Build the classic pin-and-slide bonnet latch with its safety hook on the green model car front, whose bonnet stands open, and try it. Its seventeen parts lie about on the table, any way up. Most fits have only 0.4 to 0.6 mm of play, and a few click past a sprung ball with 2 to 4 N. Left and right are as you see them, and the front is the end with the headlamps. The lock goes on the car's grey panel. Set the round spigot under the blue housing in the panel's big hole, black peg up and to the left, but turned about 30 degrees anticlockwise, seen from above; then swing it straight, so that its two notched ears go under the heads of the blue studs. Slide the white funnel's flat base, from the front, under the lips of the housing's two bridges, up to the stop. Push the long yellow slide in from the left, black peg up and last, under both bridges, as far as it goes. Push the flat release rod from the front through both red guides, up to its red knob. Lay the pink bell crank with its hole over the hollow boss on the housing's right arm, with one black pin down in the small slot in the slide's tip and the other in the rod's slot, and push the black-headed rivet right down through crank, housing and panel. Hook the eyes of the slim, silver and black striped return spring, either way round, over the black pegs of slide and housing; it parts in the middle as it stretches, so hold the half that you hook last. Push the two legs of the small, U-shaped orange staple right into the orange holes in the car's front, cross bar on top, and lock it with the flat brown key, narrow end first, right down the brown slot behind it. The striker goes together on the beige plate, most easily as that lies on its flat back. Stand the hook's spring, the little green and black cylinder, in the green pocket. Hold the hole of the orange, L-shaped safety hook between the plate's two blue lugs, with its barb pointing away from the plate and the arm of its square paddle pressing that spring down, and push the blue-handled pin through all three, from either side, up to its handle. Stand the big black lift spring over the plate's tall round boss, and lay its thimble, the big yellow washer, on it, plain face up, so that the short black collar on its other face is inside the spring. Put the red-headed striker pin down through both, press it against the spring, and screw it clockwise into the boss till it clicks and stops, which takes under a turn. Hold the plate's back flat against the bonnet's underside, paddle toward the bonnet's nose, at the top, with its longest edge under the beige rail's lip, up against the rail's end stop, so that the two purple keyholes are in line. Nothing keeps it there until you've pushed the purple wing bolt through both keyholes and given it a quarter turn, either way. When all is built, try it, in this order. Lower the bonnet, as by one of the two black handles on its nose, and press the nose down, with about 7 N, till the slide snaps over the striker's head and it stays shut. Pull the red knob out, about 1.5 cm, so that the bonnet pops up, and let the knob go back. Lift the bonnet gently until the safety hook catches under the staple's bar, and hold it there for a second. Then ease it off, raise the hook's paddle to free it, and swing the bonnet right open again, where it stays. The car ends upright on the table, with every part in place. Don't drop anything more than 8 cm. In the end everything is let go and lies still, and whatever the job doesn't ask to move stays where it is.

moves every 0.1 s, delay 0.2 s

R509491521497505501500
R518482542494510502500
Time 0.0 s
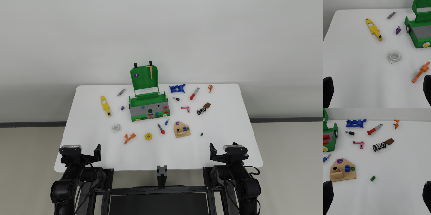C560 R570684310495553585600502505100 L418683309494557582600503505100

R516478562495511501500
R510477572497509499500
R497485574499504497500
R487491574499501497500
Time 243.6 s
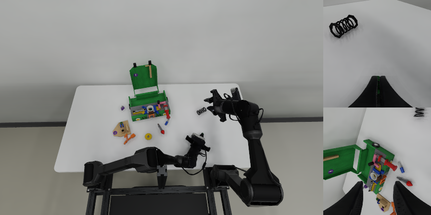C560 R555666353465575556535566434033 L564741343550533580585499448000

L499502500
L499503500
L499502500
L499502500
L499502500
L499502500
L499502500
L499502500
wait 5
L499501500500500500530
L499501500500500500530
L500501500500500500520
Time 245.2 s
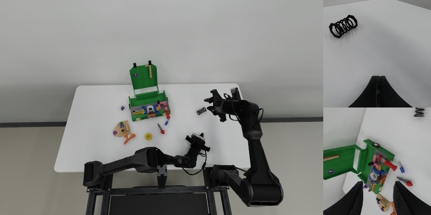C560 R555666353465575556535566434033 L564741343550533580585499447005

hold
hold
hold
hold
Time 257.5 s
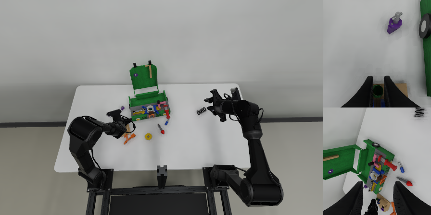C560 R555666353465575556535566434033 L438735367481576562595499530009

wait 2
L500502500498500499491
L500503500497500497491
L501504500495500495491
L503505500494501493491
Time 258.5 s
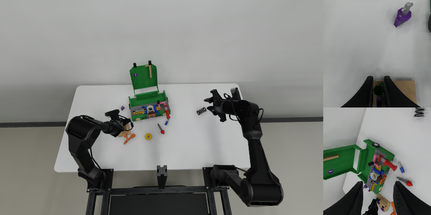C560 R555666353465575556535566434033 L436738366484581557595497532009

L507499504497501494491
L507498503499501496491
L506497503500500497492
L505497503500500497491
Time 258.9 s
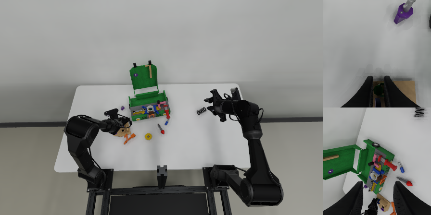C560 R555666353465575556535566434033 L436739366488584553595493531009

L505497503
L505497502
L504498501
L502498501
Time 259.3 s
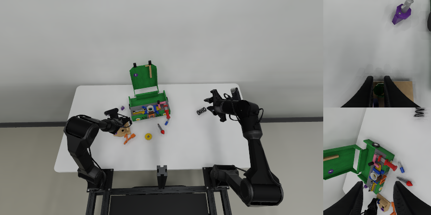C560 R555666353465575556535566434033 L436738367490584553595492531009

hold
hold
hold
hold
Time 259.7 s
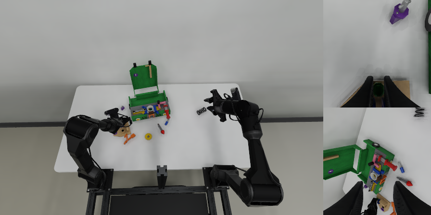C560 R555666353465575556535566434033 L437738367491585553595491531009

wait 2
L500501500
L500502500501500500491
L500503499
L500504498502500501491
L498505498
L497507497
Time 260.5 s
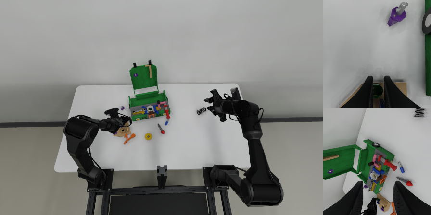C560 R555666353465575556535566434033 L438737368492584554594489531009

L497507496501500503491
L497507496502500505491
L497506495505500508491
L497506495507500510491
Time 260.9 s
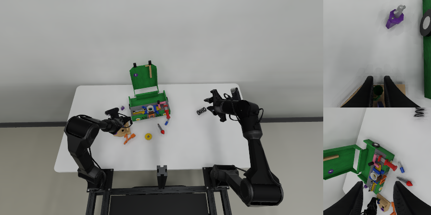C560 R555666353465575556535566434033 L438738368491582556595489531009

L497507495507499510491
L497508495506499509491
L497508495503500506491
L497506495501500503492
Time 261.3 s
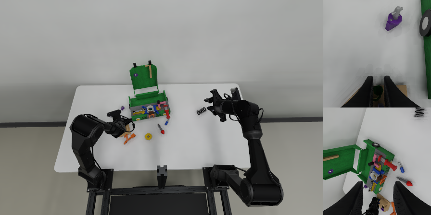C560 R555666353465575556535566434033 L438738368484576563595496530009

L497506495
L497506495
L497506495
L497507495
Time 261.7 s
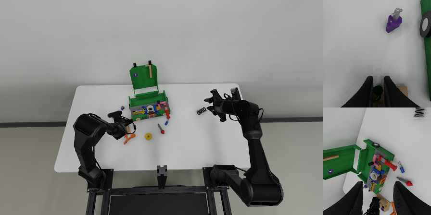C560 R555666353465575556535566434033 L438738368482574565595497530009

L497506495
L497506495
L497505495
L498505496
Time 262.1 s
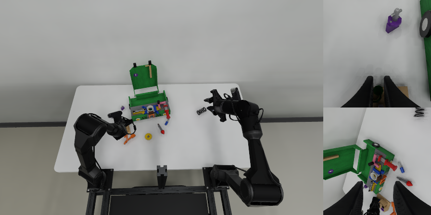C560 R555666353465575556535566434033 L438738368481573566595497530009

L499504497
L499504497
L499503497
L499503497
L500503497
L500503498
L500503498
L500502498
L500502498
L500502498
L500502498
L500502498
L500502498
L500502498
L500502498
L500502498
L500500499
L500498500
L500498498
L500498497
L500498498
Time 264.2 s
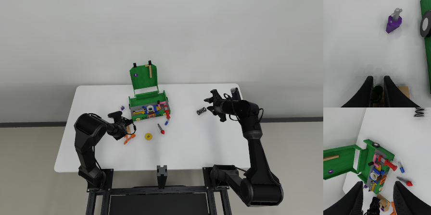C560 R555666353465575556535566434033 L438739368481573566596498529009

L499499499
hold
L500499501
L501499500
L502499500
L502499499
L502498497
L501499497
L499499497
L500499499
L500500500
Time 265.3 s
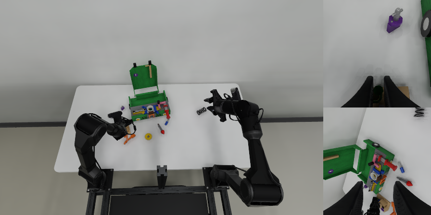C560 R555666353465575556535566434033 L438739368481573566595498530009

L500501500
L501502500
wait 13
R481505510497498507500 L501499501501500500492
R461510520493496515500 L501496502
R445515527490496520500 L501494503502500500492
R438517531488498523500 L501492504
R436518529486499522505 L501493504
R436518526486501522505 L501493504
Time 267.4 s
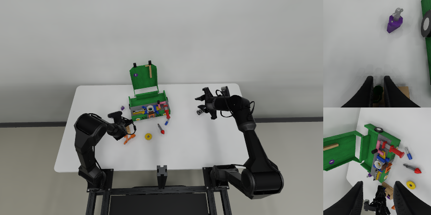C560 R542670358452573548529565430033 L438739368481573566595499530009

R436522521484502520506 L501493503
R437525518483503519500 L501493503
R437528515482504517505 L502493503
R438531512481505515500 L502493504
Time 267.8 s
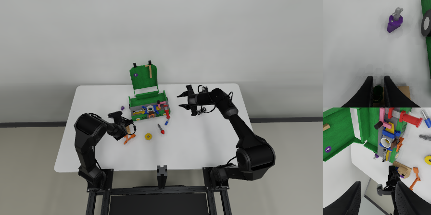C560 R521679365435568534516556419038 L438739368480573566596499529009

R440535508480506513506 L501494503
R442537504480507512505 L501494503
R444541500480508509506 L501495504
R446543497480509508500 L501495504
